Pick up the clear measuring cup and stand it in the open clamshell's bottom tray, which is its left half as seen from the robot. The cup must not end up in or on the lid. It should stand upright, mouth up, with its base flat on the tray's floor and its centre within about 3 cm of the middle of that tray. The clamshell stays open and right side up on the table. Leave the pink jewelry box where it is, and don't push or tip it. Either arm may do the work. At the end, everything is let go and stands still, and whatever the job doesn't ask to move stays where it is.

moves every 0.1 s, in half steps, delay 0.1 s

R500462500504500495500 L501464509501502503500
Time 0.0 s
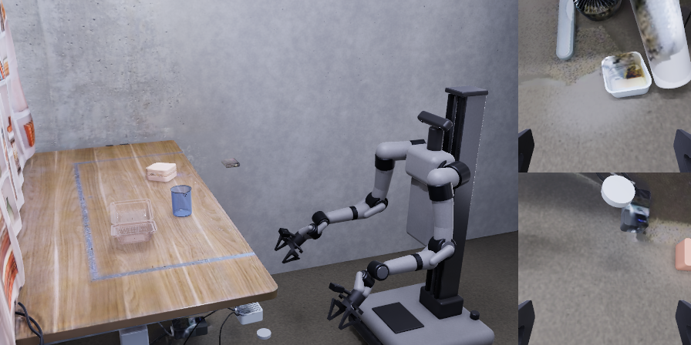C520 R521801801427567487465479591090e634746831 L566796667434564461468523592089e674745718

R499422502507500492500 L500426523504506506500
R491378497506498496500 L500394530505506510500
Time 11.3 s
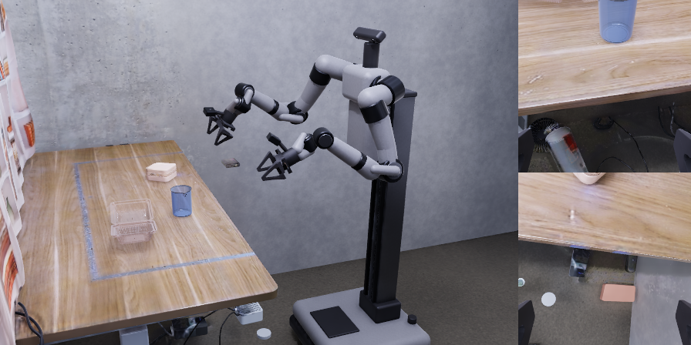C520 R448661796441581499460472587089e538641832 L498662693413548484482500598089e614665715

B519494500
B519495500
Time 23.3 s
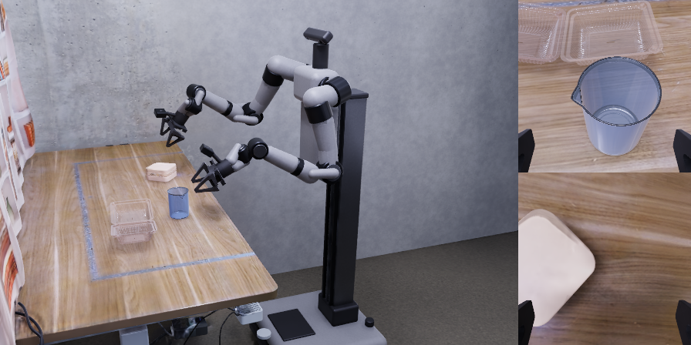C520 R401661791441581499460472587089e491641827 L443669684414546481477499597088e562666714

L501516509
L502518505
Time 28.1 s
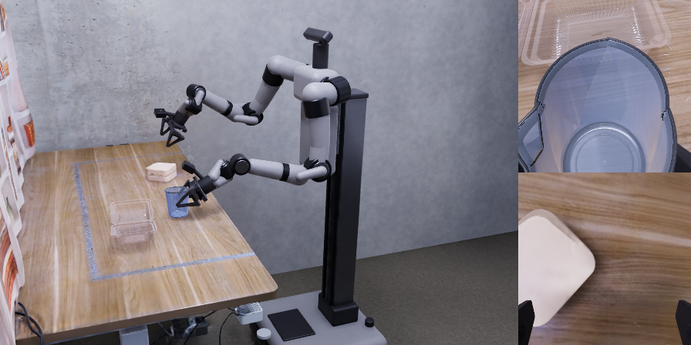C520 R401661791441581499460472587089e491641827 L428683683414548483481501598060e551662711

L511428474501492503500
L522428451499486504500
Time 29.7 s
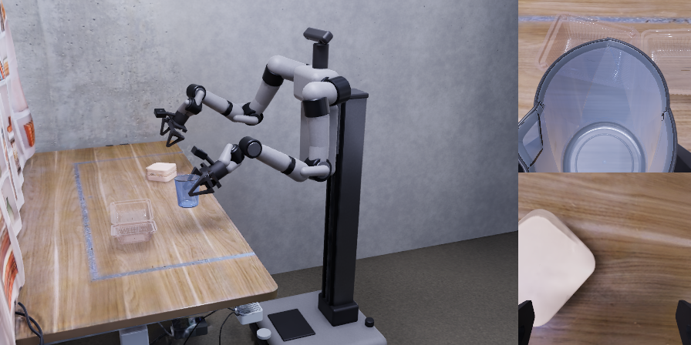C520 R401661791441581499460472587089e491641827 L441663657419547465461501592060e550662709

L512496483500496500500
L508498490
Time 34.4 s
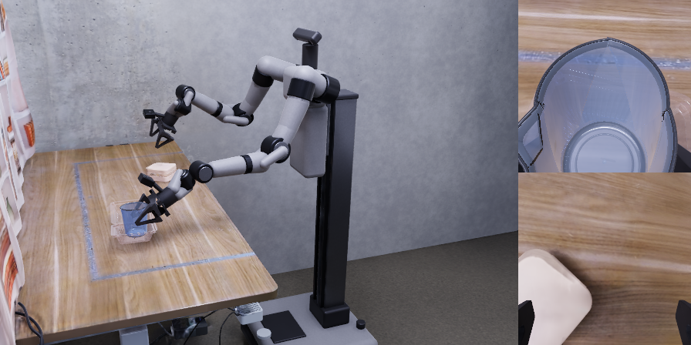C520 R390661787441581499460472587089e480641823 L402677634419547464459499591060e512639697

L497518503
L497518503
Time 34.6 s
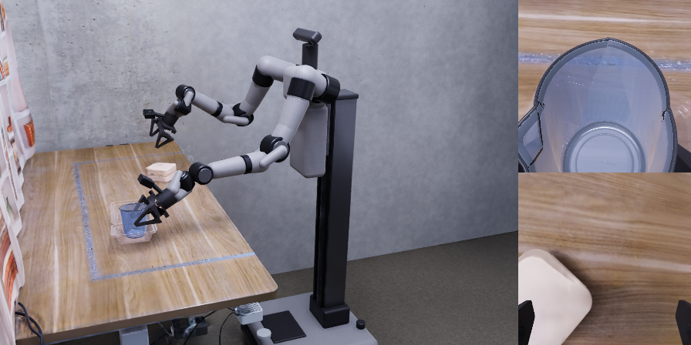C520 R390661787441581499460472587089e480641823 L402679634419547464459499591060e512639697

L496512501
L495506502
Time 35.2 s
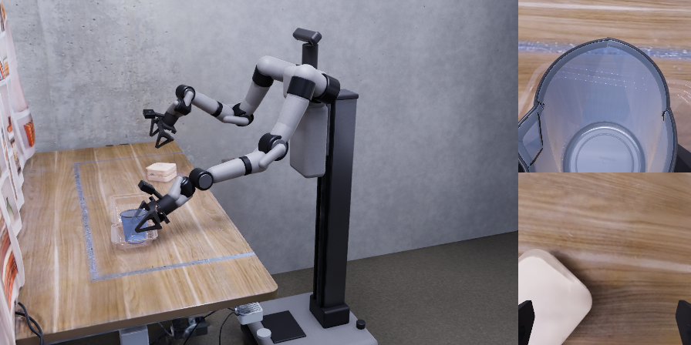C520 R390661787441581499460472587089e480641823 L402684634419547464459499591060e511637697

L495494502
L495494502
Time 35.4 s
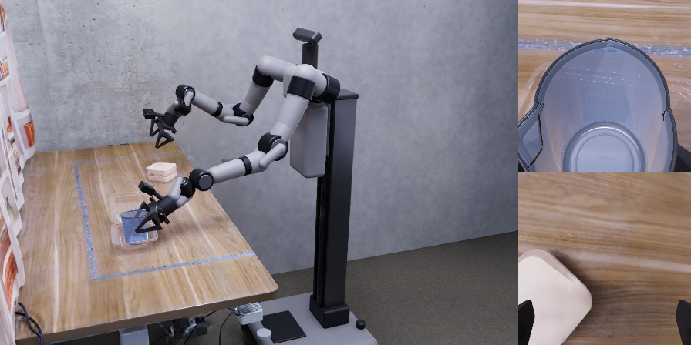C520 R390661787441581499460472587089e480641823 L402684634419547464459499591060e511637697

L495494502
L497496503
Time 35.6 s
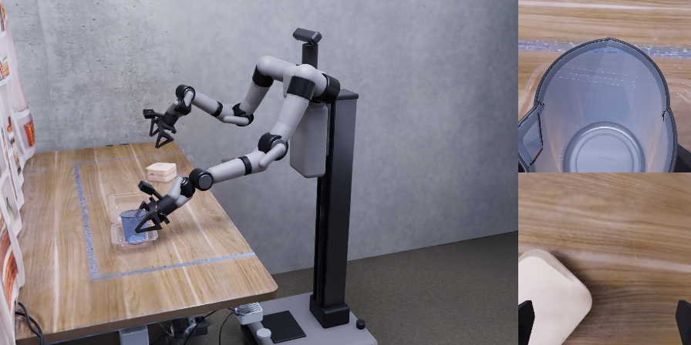C520 R390661787441581499460472587089e480641823 L402683634419547464459500591060e510637697

hold
hold
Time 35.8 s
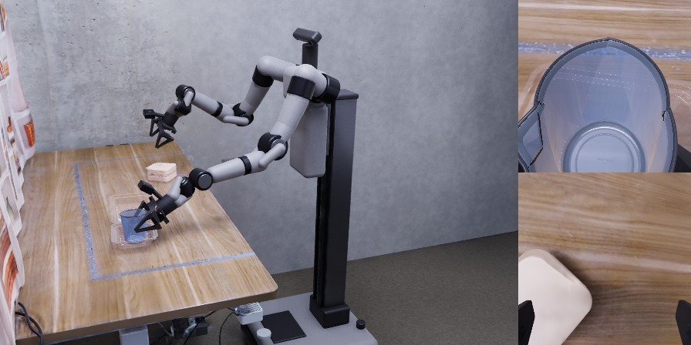C520 R390661787441581499460472587089e480641823 L401683634419547464459500591060e510637697

hold
L500498500500500500529
L500498500500500500529
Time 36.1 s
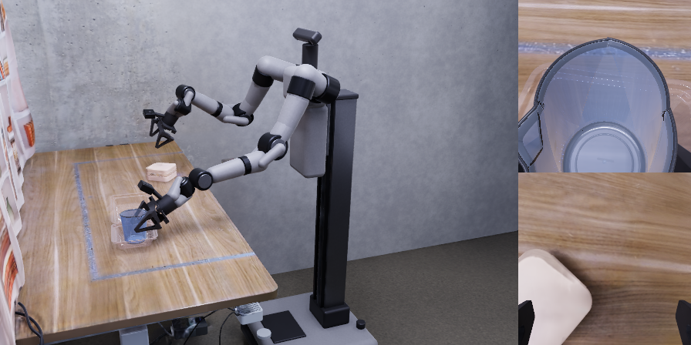C520 R390661787441581499460472587089e480641823 L401683634419547464460500591072e510637697

L500498500500500500518
hold
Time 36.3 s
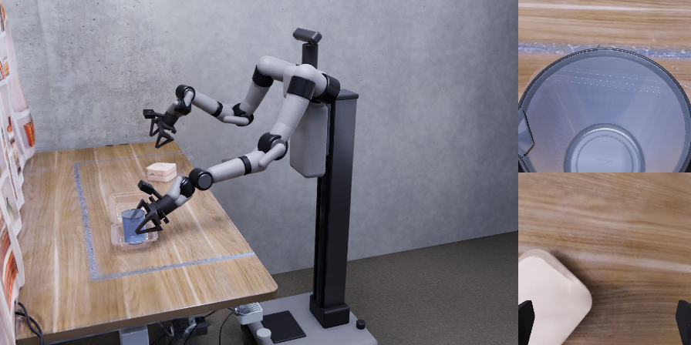C520 R390661787441581499460472587089e480641823 L401683634419547464460500591088e510637697

hold
hold
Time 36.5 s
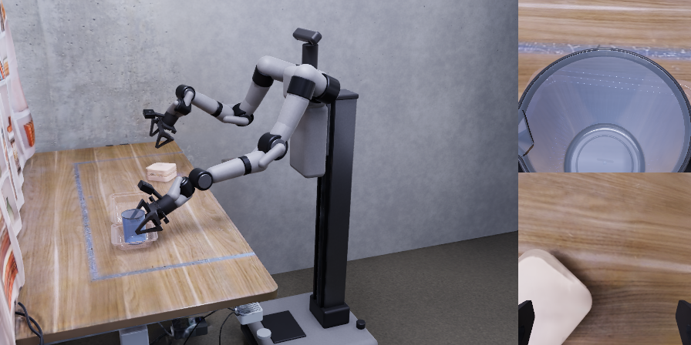C520 R390661787441581499460472587089e480641823 L401683634419547464460500591088e511637697

hold
L511494506
L524490511
L544482520
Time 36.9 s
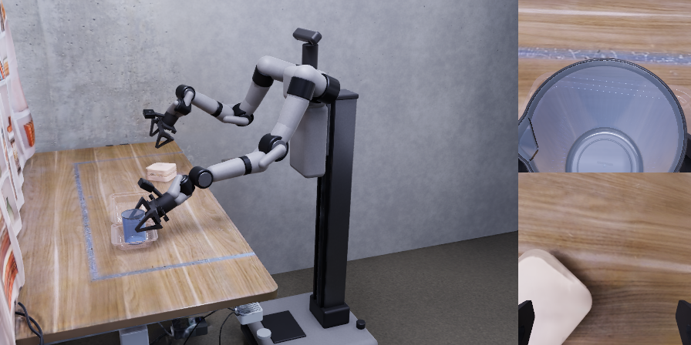C520 R390661787441581499460472587089e480641823 L401678635418545465460499592088e513641698

L567492522
L579478524
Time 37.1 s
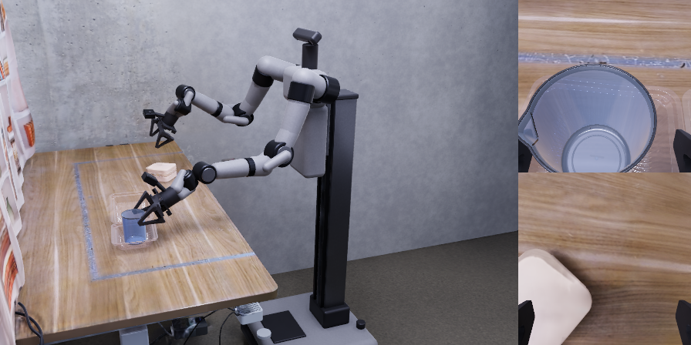C520 R390661787441581499460472587089e480641823 L407676638418545465460499592088e519647699

L579466528
L565458527
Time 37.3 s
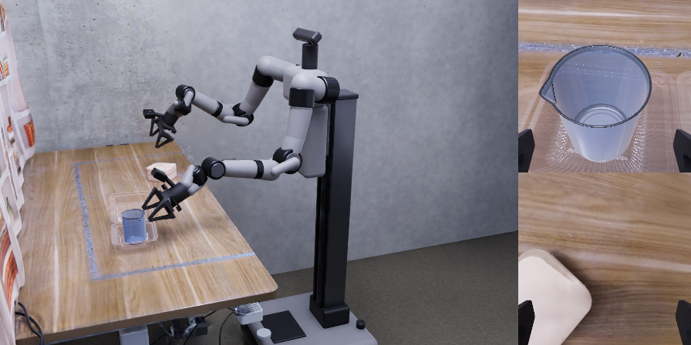C520 R390661787441581499460472587089e480641823 L414671640418545465460499592088e526653700

L553462523
L531480513
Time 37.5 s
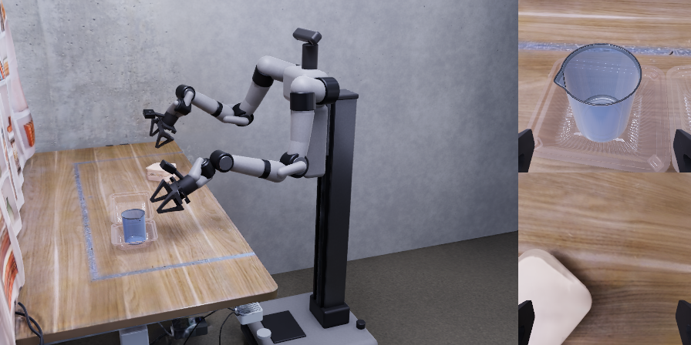C520 R390661787441581499460472587089e480641823 L419667643418546465460499592088e530656701

L514496503
L506508500
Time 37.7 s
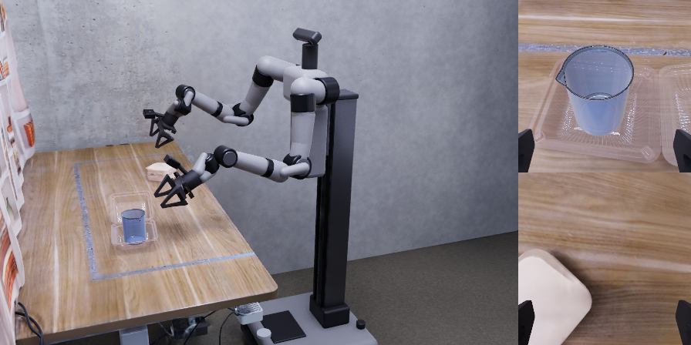C520 R390661787441581499460472587089e480641823 L420666644418545465461499592088e532656701

L504508499
L504506499
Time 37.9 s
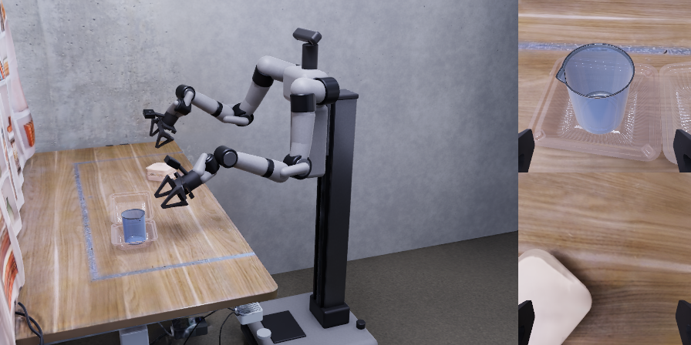C520 R390661787441581499460472587089e480641823 L420666644418545465461499592088e532656701

L504504499
L504504499
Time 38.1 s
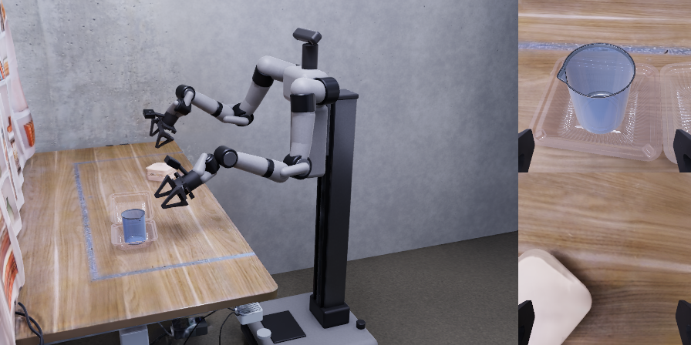C520 R390661787441581499460472587089e480641823 L420666644418546465460499592088e532656701

hold
hold
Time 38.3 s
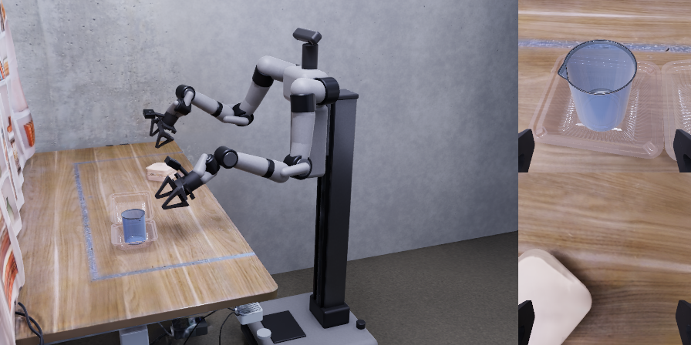C520 R390661787441581499460472587089e480641823 L421667643419546465460500592088e532657701

hold
hold
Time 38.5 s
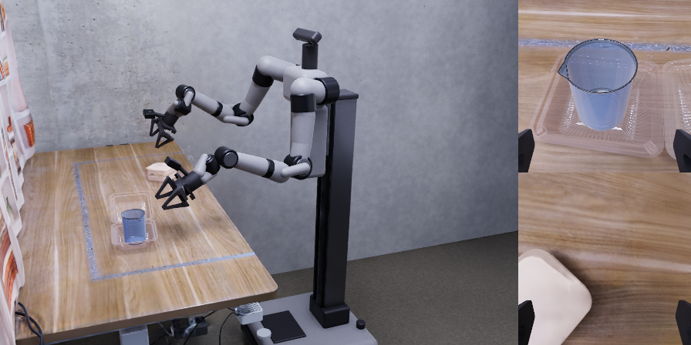C520 R390661787441581499460472587089e480641823 L421667643419546465460500592088e532657701

hold
hold
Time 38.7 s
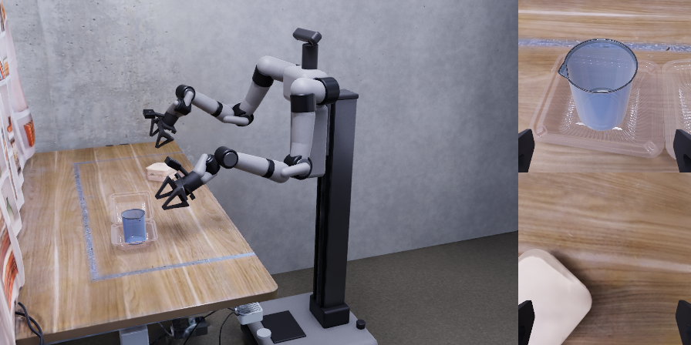C520 R390661787441581499460472587089e480641823 L421667643419546465460500592088e532657701

hold
hold
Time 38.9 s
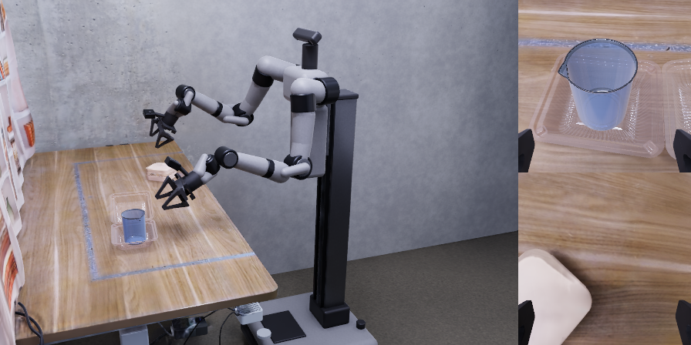C520 R390661787441581499460472587089e480641823 L421667643419546465460500592088e532657701

hold
hold
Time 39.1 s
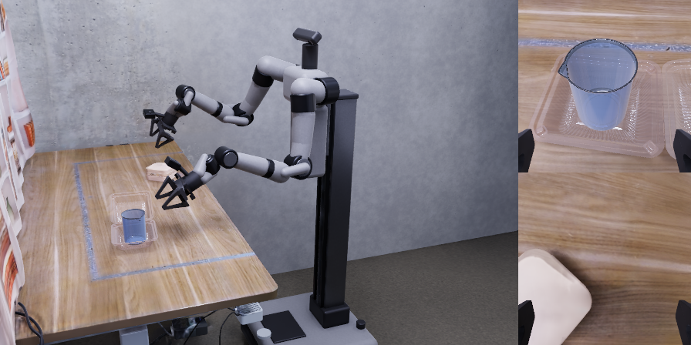C520 R390661787441581499460472587089e480641823 L421667643419546465460500592088e532657701

hold
hold
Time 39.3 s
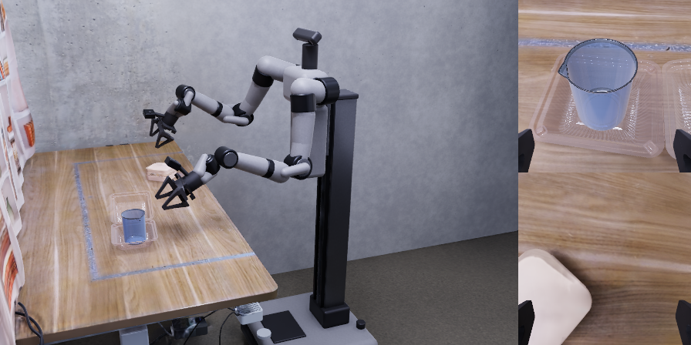C520 R390661787441581499460472587089e480641823 L421667643419546465460500592088e532657701

hold
hold
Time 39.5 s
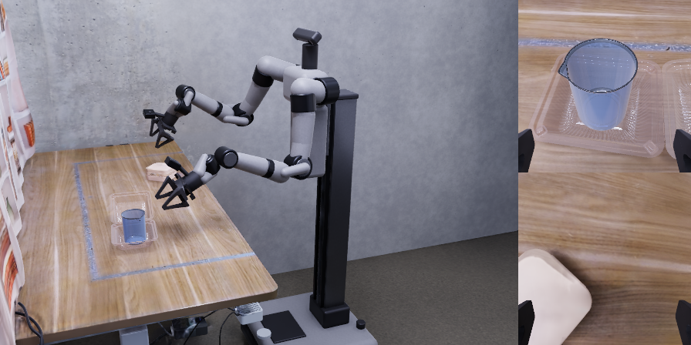C520 R390661787441581499460472587089e480641823 L421667643419546465460499592088e532657701

done
